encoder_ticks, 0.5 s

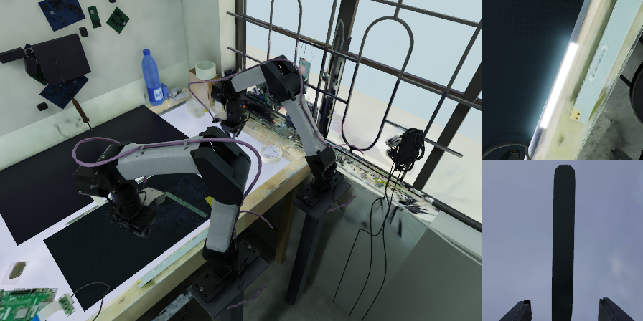R joints 2 130 95 -55 0 -12, 424 -206 23, 0 0 -100, 24 -97 0, 31. L joints 34 81 64 -73 0 104, 189 351 157, -1 0 -100, -94 -34 1, 39. Camera -330 493 856, 52 -51 -69, -70 -72 0
2067,3524,3129,1419,2049,1913,31,2436,2974,2780,1213,2044,3234,39

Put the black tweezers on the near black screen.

2066,3528,3116,1433,2046,1924,13,2436,2974,2780,1213,2044,3234,39
